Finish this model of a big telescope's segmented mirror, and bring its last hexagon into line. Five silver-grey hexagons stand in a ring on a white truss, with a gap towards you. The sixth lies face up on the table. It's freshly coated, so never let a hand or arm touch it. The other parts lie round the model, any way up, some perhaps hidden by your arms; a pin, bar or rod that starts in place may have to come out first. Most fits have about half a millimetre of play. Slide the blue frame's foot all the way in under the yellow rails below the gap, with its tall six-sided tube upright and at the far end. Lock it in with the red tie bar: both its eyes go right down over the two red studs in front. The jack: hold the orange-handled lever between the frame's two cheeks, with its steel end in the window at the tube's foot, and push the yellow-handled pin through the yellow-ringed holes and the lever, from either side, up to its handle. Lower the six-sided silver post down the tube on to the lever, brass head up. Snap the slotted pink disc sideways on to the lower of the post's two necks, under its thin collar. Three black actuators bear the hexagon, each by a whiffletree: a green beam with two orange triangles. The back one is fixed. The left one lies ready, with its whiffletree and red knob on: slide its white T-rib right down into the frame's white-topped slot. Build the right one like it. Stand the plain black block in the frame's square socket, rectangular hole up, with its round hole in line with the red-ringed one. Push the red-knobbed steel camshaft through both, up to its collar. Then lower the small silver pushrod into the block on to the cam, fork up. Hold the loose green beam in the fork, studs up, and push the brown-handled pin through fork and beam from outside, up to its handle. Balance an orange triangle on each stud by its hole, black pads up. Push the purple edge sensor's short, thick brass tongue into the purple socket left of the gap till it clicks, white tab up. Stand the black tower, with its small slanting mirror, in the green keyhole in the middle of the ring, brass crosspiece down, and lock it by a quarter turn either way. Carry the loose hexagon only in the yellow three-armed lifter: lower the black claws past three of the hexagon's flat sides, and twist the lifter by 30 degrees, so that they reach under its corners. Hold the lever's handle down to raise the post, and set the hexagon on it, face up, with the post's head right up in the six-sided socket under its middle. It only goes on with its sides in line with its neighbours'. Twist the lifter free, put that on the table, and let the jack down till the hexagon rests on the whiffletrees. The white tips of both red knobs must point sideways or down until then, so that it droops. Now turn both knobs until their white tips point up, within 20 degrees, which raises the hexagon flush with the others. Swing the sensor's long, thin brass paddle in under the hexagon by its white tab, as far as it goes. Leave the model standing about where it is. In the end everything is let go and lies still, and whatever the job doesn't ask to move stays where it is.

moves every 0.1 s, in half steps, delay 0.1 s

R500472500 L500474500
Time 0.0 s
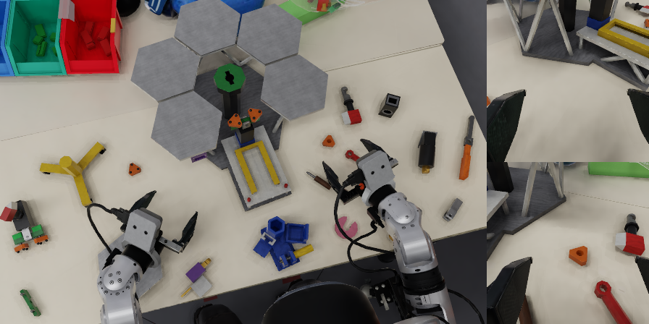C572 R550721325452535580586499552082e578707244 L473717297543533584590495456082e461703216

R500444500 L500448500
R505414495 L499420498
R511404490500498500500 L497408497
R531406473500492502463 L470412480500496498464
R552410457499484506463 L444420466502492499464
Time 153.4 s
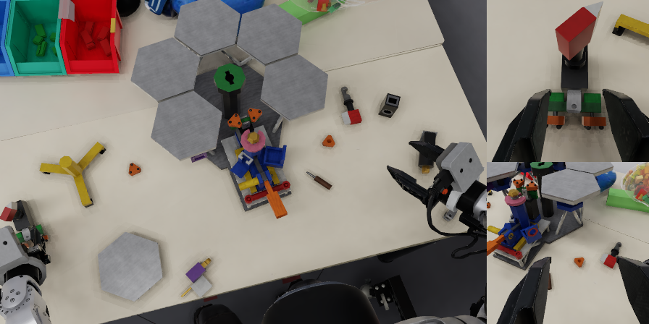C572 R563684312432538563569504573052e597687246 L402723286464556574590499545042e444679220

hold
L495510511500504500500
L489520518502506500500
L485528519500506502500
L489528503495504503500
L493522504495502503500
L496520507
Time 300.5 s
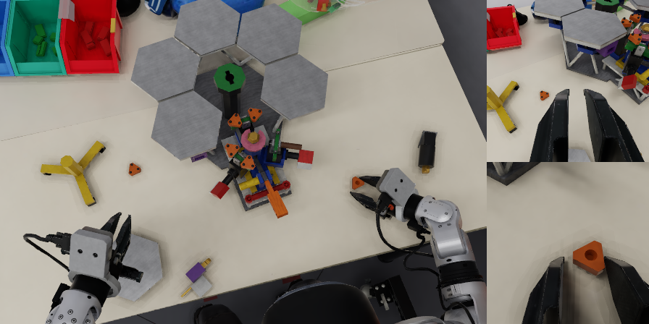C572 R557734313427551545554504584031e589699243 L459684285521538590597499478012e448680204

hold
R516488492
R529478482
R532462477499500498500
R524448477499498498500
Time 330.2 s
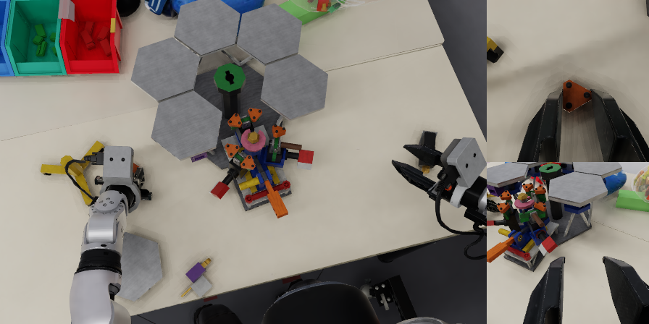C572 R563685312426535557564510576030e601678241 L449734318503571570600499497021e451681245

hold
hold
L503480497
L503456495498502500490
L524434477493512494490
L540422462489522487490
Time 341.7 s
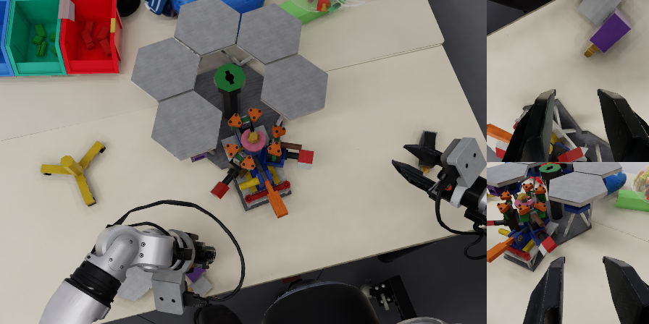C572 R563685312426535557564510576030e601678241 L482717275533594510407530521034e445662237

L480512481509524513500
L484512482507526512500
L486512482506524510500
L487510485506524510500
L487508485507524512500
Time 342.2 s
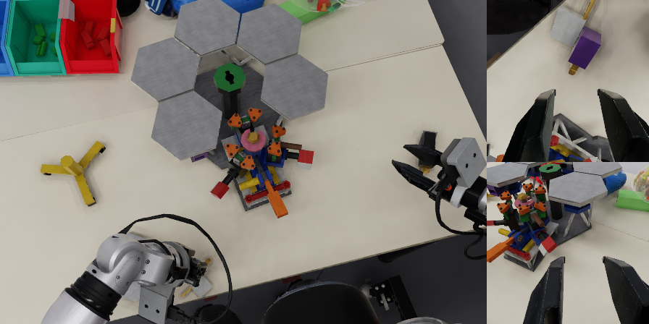C572 R563685312426535557564510576030e601678241 L480719272527596511411520541034e444663235

L489508485508524510500
L491508487510528511500
L489508487513532514500
L490508489517536516500
L492508490519536517500
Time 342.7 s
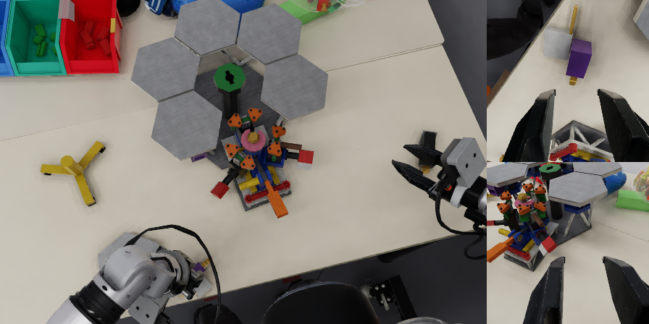C572 R563685312426535557564510576030e601678241 L479720269521597515424506565034e443663232

L495506495512522509500
L497504497505508503500
L499504498
L497504495
L498504493
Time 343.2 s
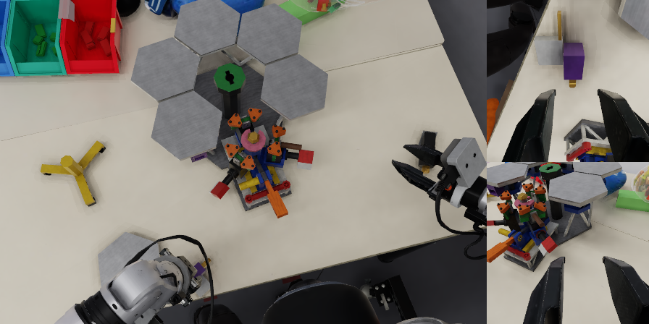C572 R563685312426535557564510576030e601678241 L479720269519596519429500570034e443663231

L498504493
L499504496
hold
hold
hold
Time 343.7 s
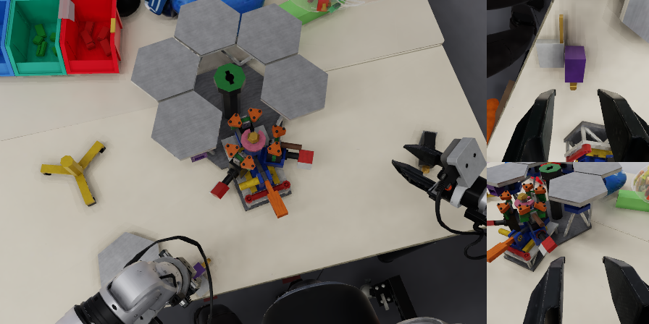C572 R563685312426535557564510576030e601678241 L478720269519596518428501570034e443663231

hold
L502518500500500502500
L505530503
L505536505501500502500
L502522507
L501518506
L502516507
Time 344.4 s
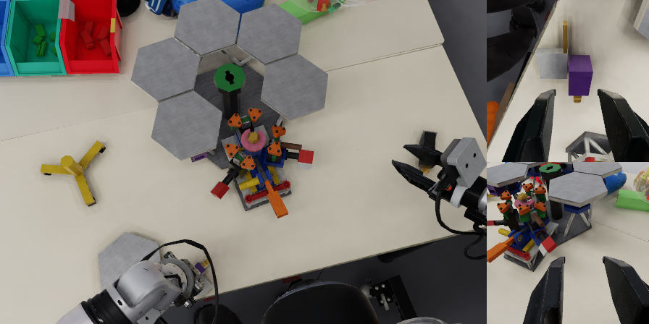C572 R563685312426535557564510576030e601678241 L479725269519597518428501570034e443667232

L503518505
L503514505
L503514505
L505516505
L505518503
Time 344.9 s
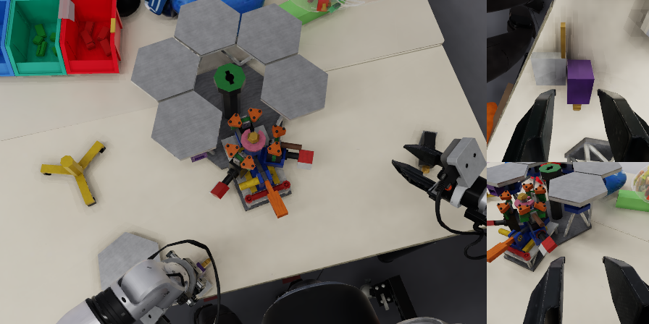C572 R563685312426535557564510576030e601678241 L480729270519597518428501569034e444669233

L501512502502502500467
L501504502502502500467
L501500502502502500481
L502500500502502500481
L502500500502502500481
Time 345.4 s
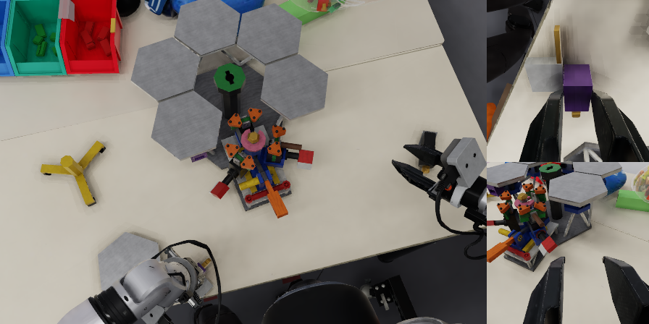C572 R563685312426535557564510576030e601678241 L480730270519597518428501569020e444670234

hold
hold
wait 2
L500478502498498500490
L501454502499498498490
L504448509496490483490
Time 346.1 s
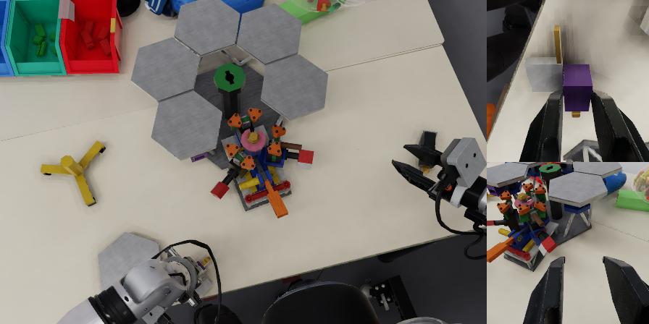C572 R563685312426535557564510576030e601678241 L480726271519596519428500569020e444668233

L506454516493484469490
L510460525492480459490
L507460532493480459490
L506462534497478460490
L505464532495478460490
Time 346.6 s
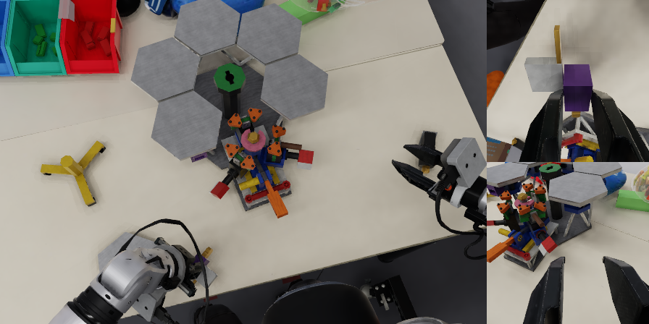C572 R563685312426535557564510576030e601678241 L482719274540590516423524559020e443664231

L506464534495478460490
L506464536495478460490
L506464534496478458490
L511464531494478455490
L508464533494478455490
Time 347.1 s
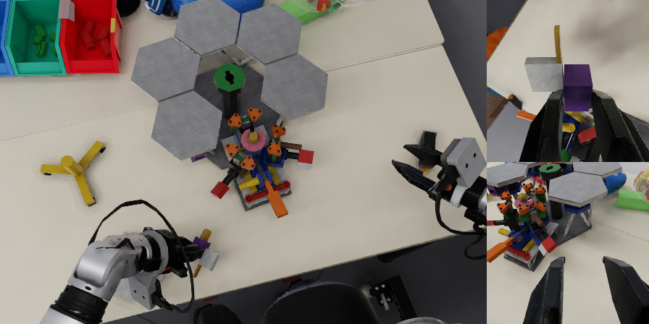C572 R563685312426535557564510576030e601678241 L482714280561577520424548544020e443665230

L510464533494480455490
L508466533494478455490
L508466533494478455490
L507468531494478455490
L508468533494478455490
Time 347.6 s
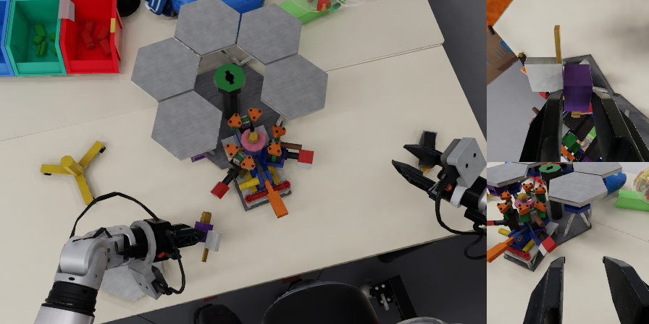C572 R563685312426535557564510576030e601678241 L484709286577557527437572529020e443667232

L507468532494478455490
L507468532494478455490
L507468532496478456490
L506468534496478456490
L506468534497478454490
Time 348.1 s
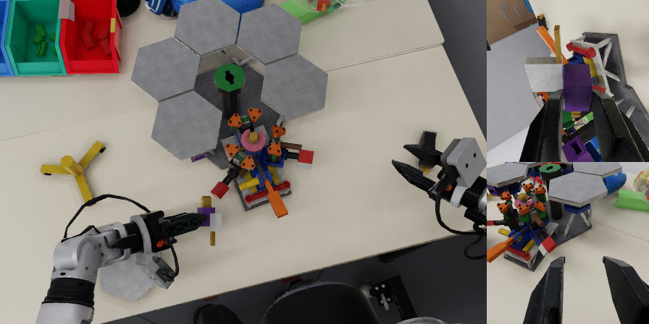C572 R563685312426535557564510576030e601678241 L485706292586535538457589515020e444671234

L504470534495478453490
L502472535495478453490
L502470535496478456490
L500472535496476456490
L500474533498478458490
